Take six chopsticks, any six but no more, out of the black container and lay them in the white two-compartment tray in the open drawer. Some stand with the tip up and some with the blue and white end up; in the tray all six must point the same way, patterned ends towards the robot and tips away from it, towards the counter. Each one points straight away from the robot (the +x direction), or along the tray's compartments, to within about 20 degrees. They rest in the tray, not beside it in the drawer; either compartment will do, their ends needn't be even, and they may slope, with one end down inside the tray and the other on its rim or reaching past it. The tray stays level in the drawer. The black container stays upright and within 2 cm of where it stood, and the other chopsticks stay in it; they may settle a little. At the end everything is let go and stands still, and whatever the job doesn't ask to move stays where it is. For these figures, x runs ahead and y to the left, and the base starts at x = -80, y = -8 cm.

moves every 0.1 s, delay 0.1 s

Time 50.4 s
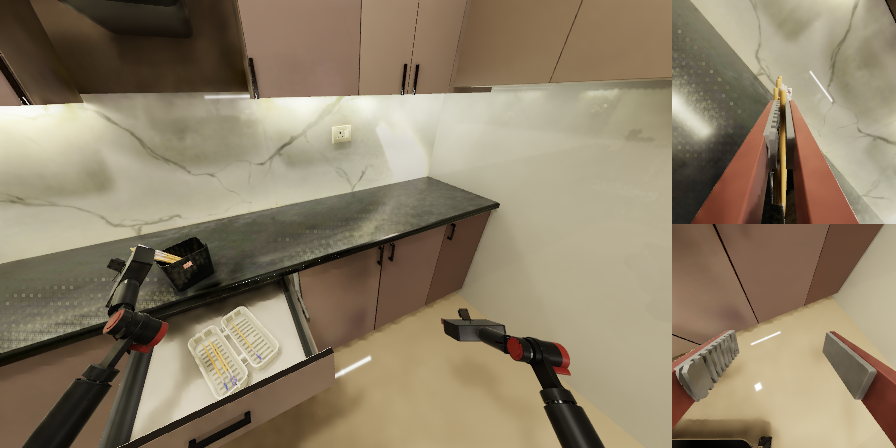C531 R604685375502568573600499498070e605645250 L344610384445507583553425541004e375638260 E500530

L489486493
L494492496
L498497499
hold
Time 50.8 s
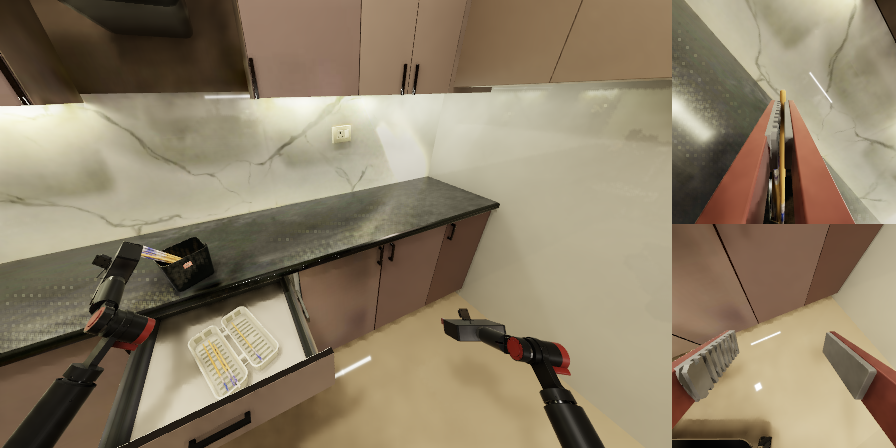C531 R604685375502568573600499498070e605645250 L340605382445507583552425541003e372637259 E500530

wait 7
L506503499501498501498
L511506498502497503498
L515510499502497502498
L515512500501497502498
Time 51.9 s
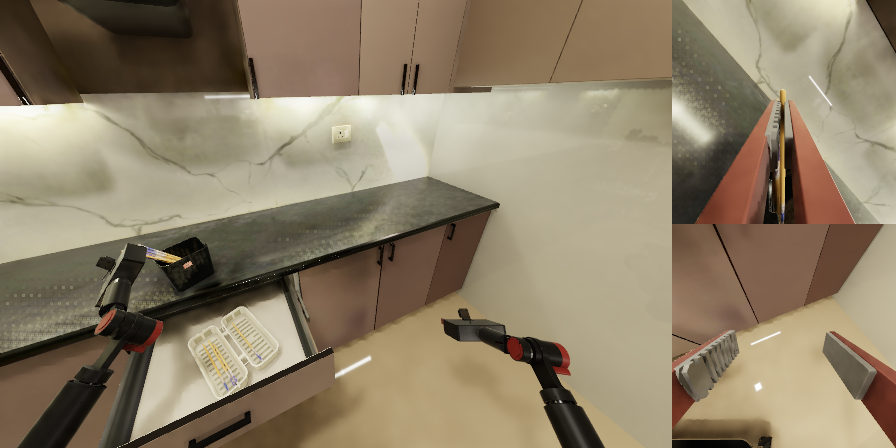C531 R604685375502568573600499498070e605645250 L343607381442504581553426541003e376639259 E500530

L512511502
L509510503
L504505502500500500520
L501500500500500500520
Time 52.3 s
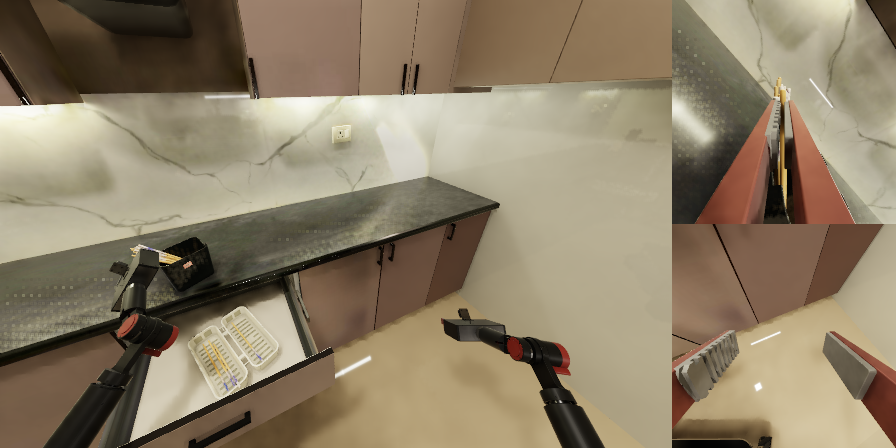C531 R604685375502568573600499498070e605645250 L347611382440503580553426542006e382641259 E500530

L500501501500500500513
L501503503
L501503504
L501502504
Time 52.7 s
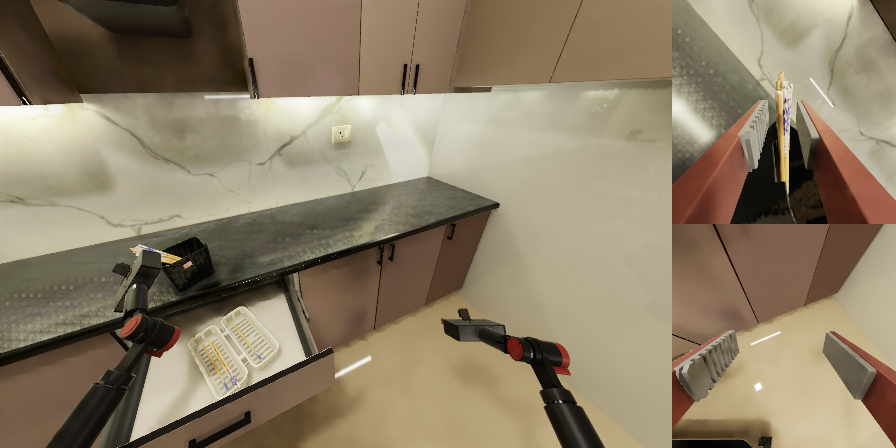C531 R604685375502568573600499498070e605645250 L347612382440503580553426542022e383641259 E500530

L501501502
hold
hold
hold
L498500504499503497492
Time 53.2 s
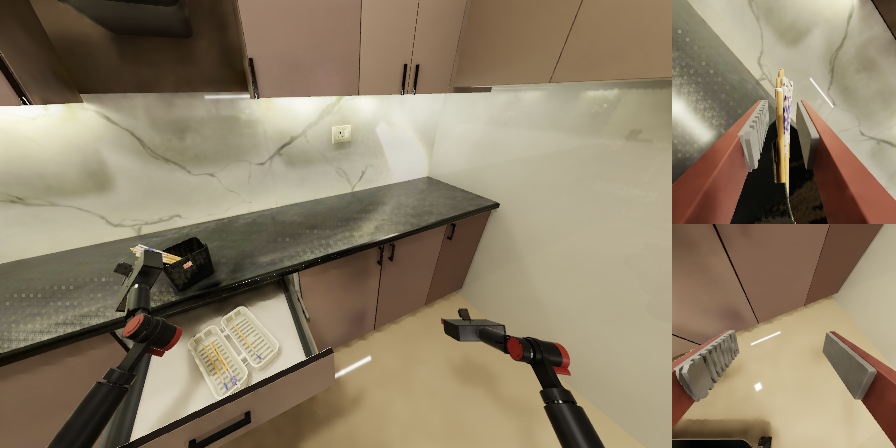C531 R604685375502568573600499498070e605645250 L348613383440503580553426542022e383641259 E500530

L496501507498506495492
L496500507498504497500
L496500506499502499500
L497500503
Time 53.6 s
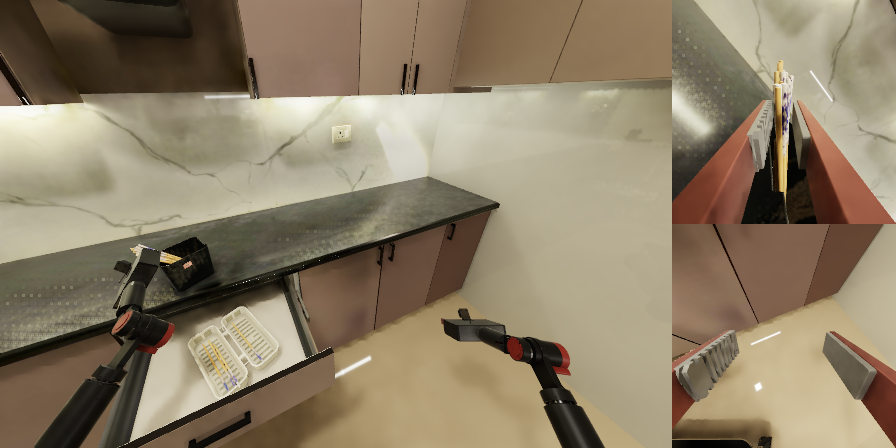C531 R604685375502568573600499498070e605645250 L347613386445507583552425541015e379640260 E500530

hold
hold
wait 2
L500501500
L500501500500500500491
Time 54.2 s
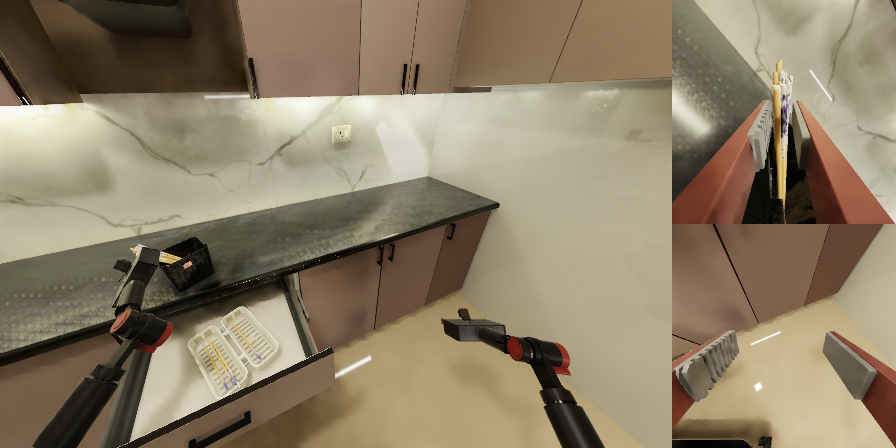C531 R604685375502568573600499498070e605645250 L346613386446507584552425540015e378639260 E500530

L500500500500500500491
hold
hold
hold
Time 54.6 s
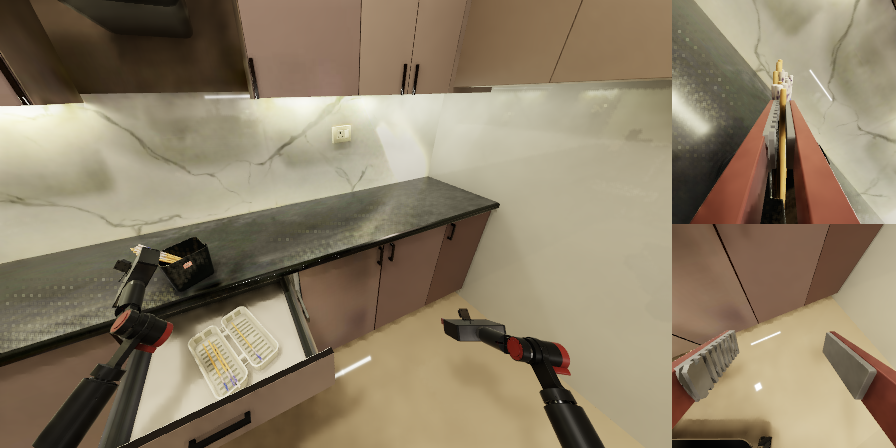C531 R604685375502568573600499498070e605645250 L346613386446508584552425540004e378639260 E500530

hold
L497496498
L495492497
L491488495
L489485493
L489485493500500500496
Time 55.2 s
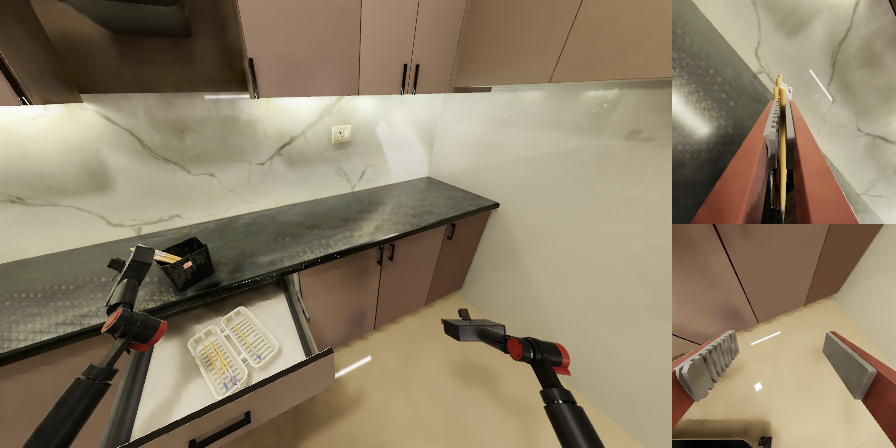C531 R604685375502568573600499498070e605645250 L344610385446508584552425541004e376638260 E500530

L489486493
L493492496
L498498499
hold
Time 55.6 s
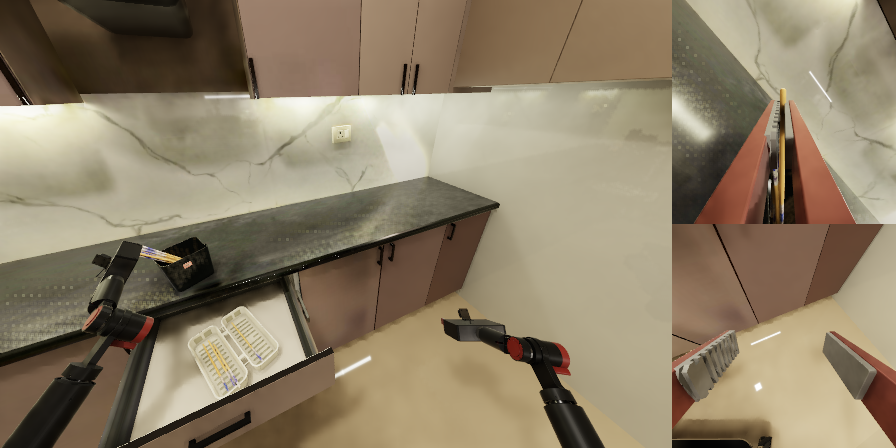C531 R604685375502568573600499498070e605645250 L340605382446507584552425540003e372637259 E500530

hold
L496492493
L493484486
L491474487500499497498
L492469492500498495498
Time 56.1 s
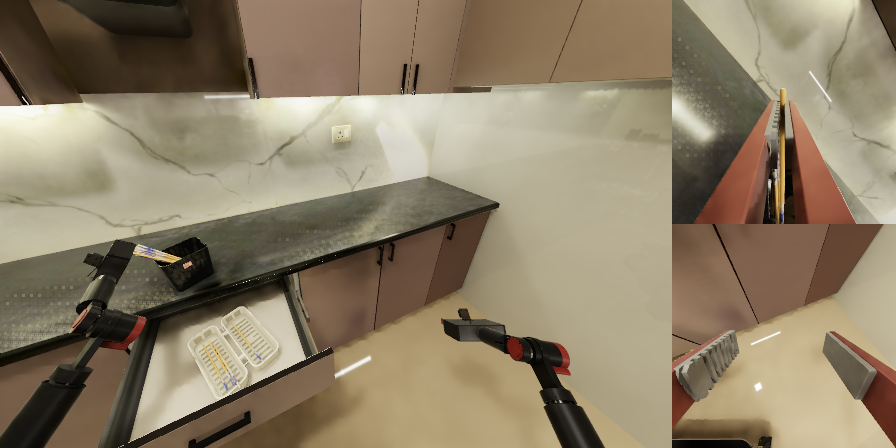C531 R604685375502568573600499498070e605645250 L338602379446509584551425541003e370635260 E500530

L495463501500497493498
L498463509500497491498
L509475506496498486498
L518489499491499482498
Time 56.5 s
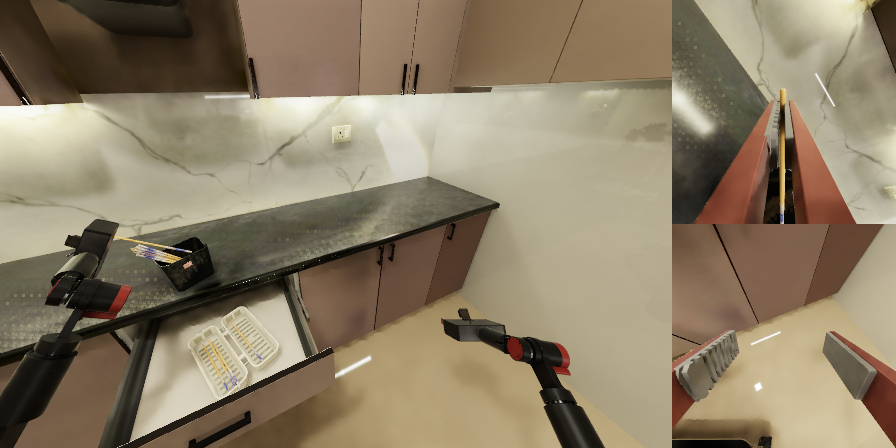C531 R604685375502568573600499498070e605645250 L336588379444517581540420545003e368628272 E500530

L528512492484502483498
L533530486479504485498
L536543482477506488498
L537547479477508491498
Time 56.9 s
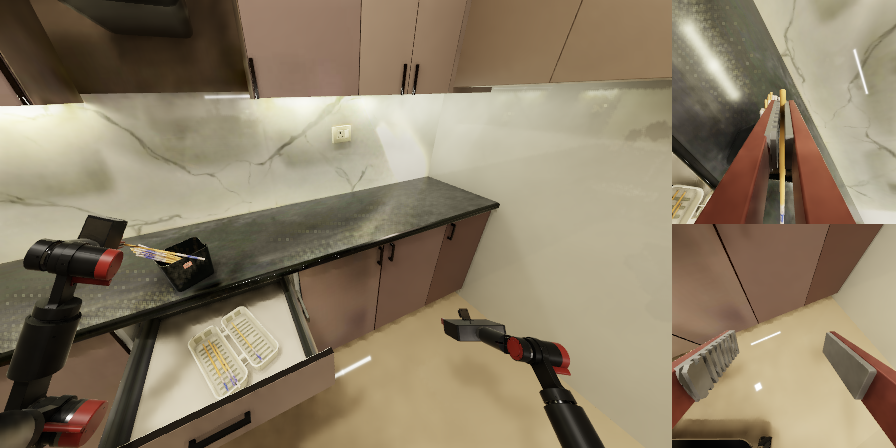C531 R604685375502568573600499498070e605645250 L348596375453549573524427564003e371621286 E500530

L536551477477510493498
L534551477478512494498
L533553478479513495498
L532555479479514495498
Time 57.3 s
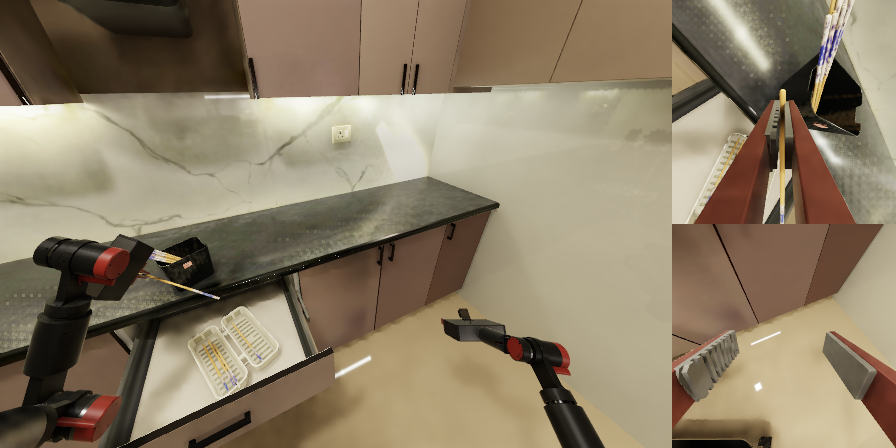C531 R604685375502568573600499498070e605645250 L363618365470575558530450581003e376622288 E500530

L530557481480516495498
L528558484481517495498
L525560489481517494498
L522561493481518492498
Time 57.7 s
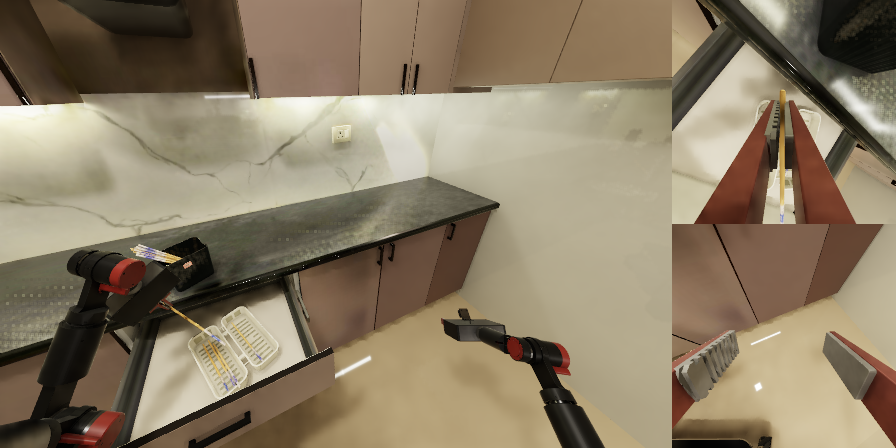C531 R604685375502568573600499498070e605645250 L375642357487591538548472583003e378627284 E500530

L516559500484516492498
L511557506487513493498
L506548508491509495498
L502539508494506496498
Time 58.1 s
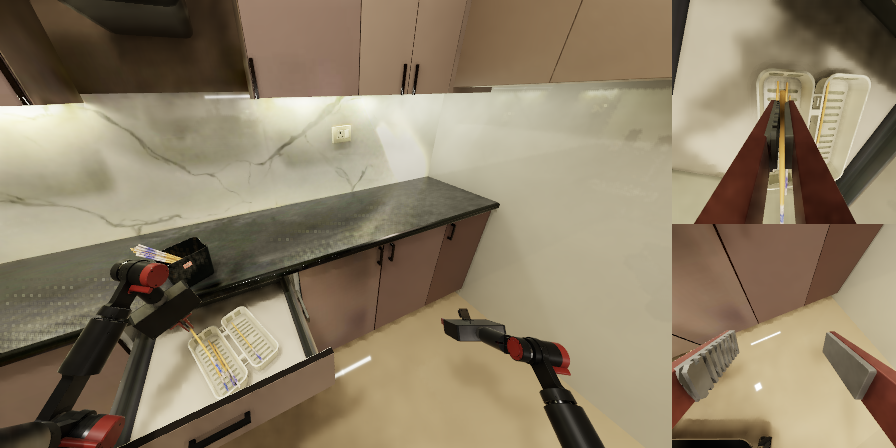C531 R604685375502568573600499498070e605645250 L381667358502598518563485576003e378627283 E500530

L500527506497503498498
L499519503499501499498
L500509502
L500503500
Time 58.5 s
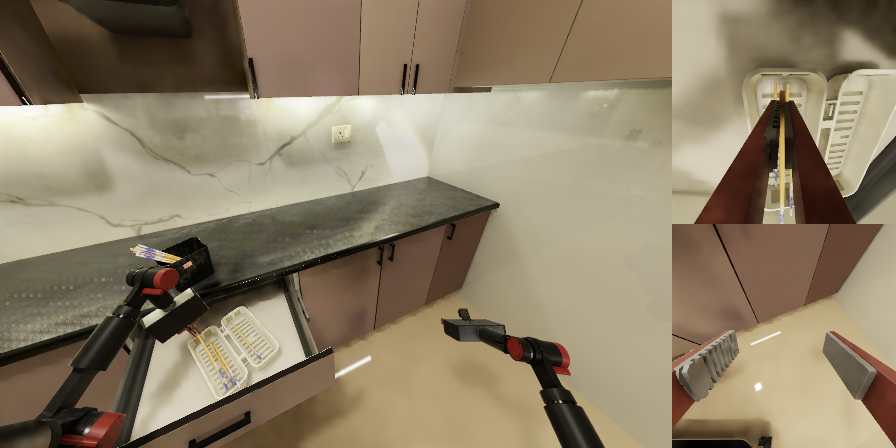C531 R604685375502568573600499498070e605645250 L381678360506599513566486574003e379627284 E500530

hold
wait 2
L501509500
L501519500
L501525499
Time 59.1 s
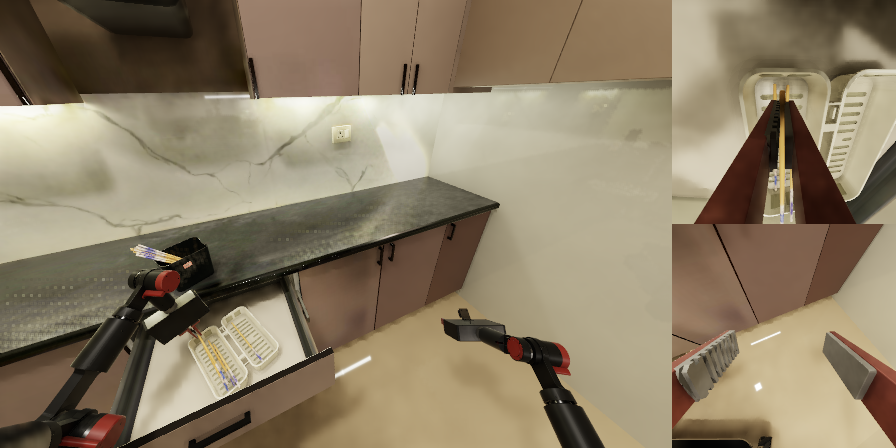C531 R604685375502568573600499498070e605645250 L381680360506599514566485574003e379627283 E500530

L502526500
L502522500
L501517500
L500508500500501500514
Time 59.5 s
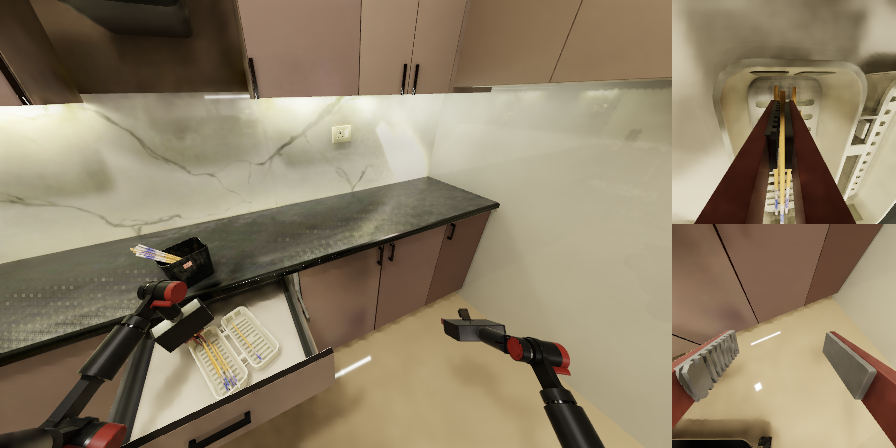C531 R604685375502568573600499498070e605645250 L381690360506599514566486574003e380629282 E500530

L500501500500501500512
L501499500500500500506
hold
hold
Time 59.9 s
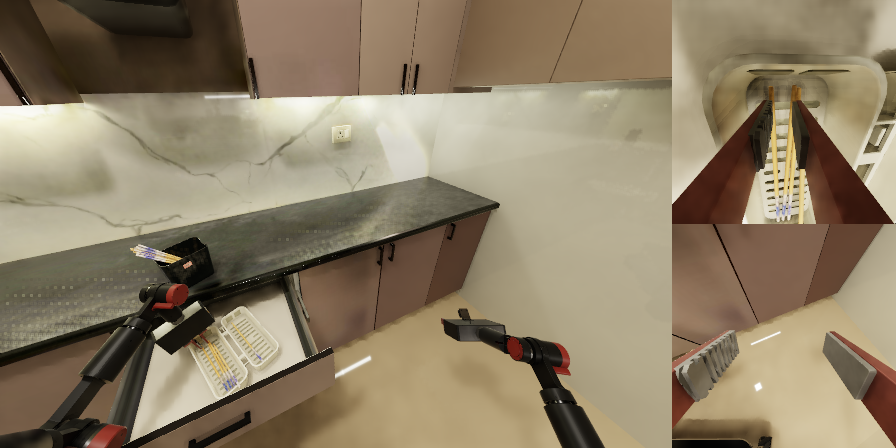C531 R604685375502568573600499498070e605645250 L381692360506599513567486573015e380630281 E500530

hold
L500489500
L500477500
L501465498502498502507
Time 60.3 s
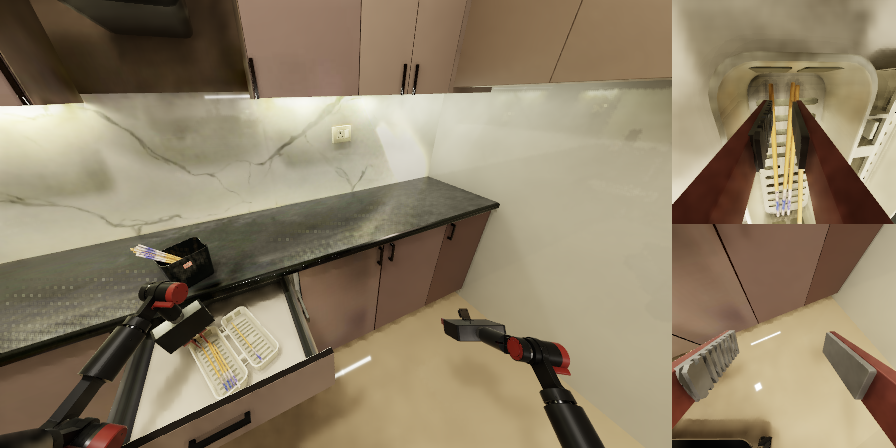C531 R604685375502568573600499498070e605645250 L382689360506599513567486573015e380630281 E500530

L500458495505497505507
L496458494511494511500
L493461495515491516500
L489465499518490517500
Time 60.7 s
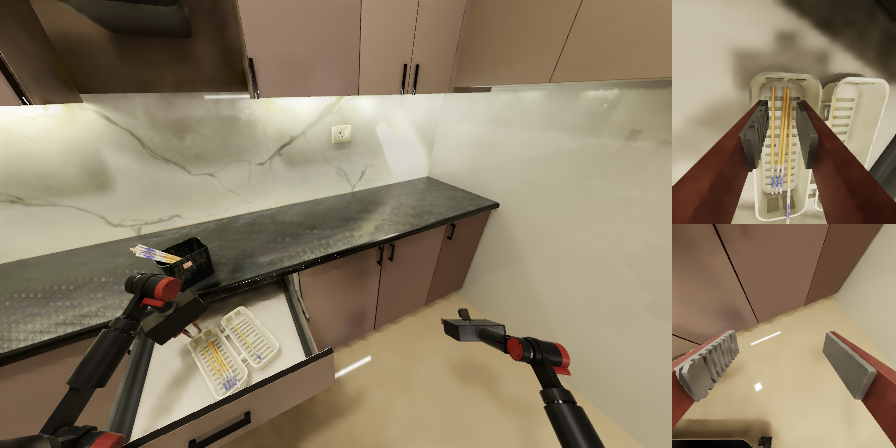C531 R604685375502568573600499498070e605645250 L380671359493596526563484576021e381632278 E500530

L484467503519490517500
L481467505520490516500
L479467507521491515500
L476466508523492514500
